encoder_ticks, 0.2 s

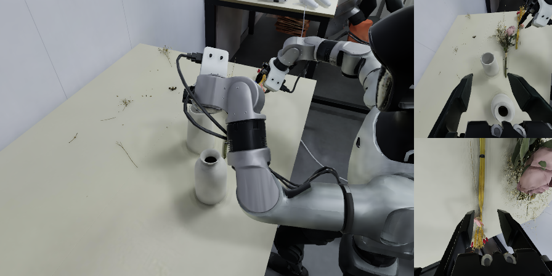R joints -50 -80 43 45 -7 -32 48, 312 -381 55, 44 0 -90, 89 13 44, 38. L joints -96 32 -29 8 -14 73 -58, 370 -29 237, 40 -67 -63, -92 -34 -22, 60. Camera 172 432 606, 28 -66 -70, -92 -38 0
1482,1135,2534,2563,1963,1680,2599,38,954,2411,1715,2139,1885,2876,1387,60

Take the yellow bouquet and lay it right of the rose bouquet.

1497,1098,2525,2526,1995,1696,2619,40,957,2412,1714,2139,1884,2878,1385,60
